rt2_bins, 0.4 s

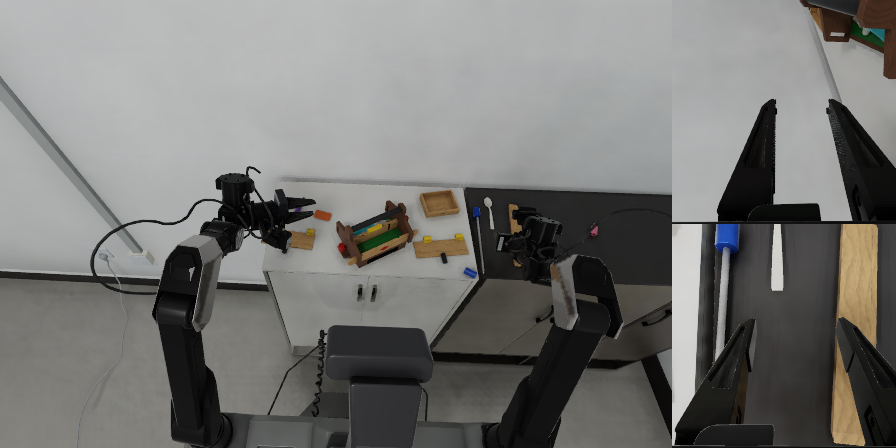R 491 -404 50, 79 -4 -61, -6 -100 -1, 52. L 450 129 204, 35 -91 -22, -19 16 -97, 32. Camera -84 50 927, 56 2 -83, 3 -100 0

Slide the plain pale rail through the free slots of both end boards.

0 129 102 120 129 126 115 128 131 132 134 127 111 117 176
